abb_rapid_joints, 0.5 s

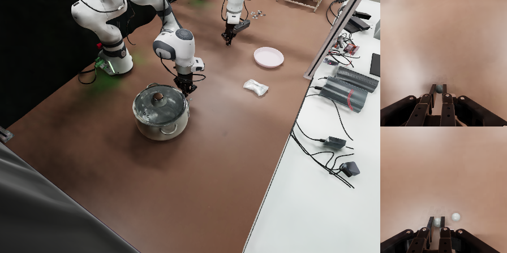R joints -18 16 16 -146 -14 161 -78, 451 -517 28, 0 -1 -100, 100 -5 0, 14. L joints -37 46 -16 -90 17 134 -38, 461 1 35, 1 1 -100, -36 -93 -1, 15. Camera 857 -1143 855, -28 47 -84, 85 52 0
T_ROB_R: MoveAbsJ [-18.3,16.2,16.5,-145.7,-13.6,160.6,-78.2], vmax, fine, tool0;
T_ROB_R: g_MoveTo 14.5;
T_ROB_L: MoveAbsJ [-36.8,45.8,-16.0,-90.2,16.6,133.6,-38.0], vmax, fine, tool0;
T_ROB_L: g_MoveTo 14.6;

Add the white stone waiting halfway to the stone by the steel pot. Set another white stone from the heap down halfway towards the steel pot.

T_ROB_R: MoveAbsJ [-17.9,17.4,16.4,-144.2,-14.0,160.5,-78.2], vmax, fine, tool0;
T_ROB_R: g_MoveTo 0.0;
T_ROB_L: MoveAbsJ [-36.7,47.3,-16.0,-88.6,16.7,133.5,-37.8], vmax, fine, tool0;
T_ROB_L: g_MoveTo 0.3;
